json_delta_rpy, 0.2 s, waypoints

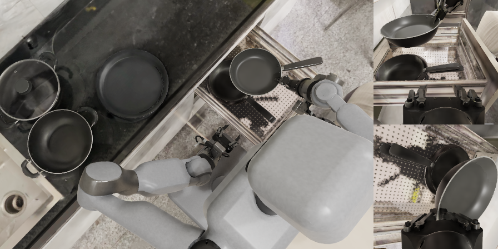R 166 -454 323, 50 -17 -85, 84 33 43, 8. L 160 -183 279, -1 -80 -60, -100 1 0, 56. Camera 171 96 1491, 12 -13 -98, -74 -67 0

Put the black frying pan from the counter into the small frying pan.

{"right": {"position": {"x": 2.6, "y": 5.5, "z": -11.7}, "rotation": {"roll": 0.4, "pitch": -0.1, "yaw": 0.5}, "grip": 0.00}, "left": {"grip": 0.64}}
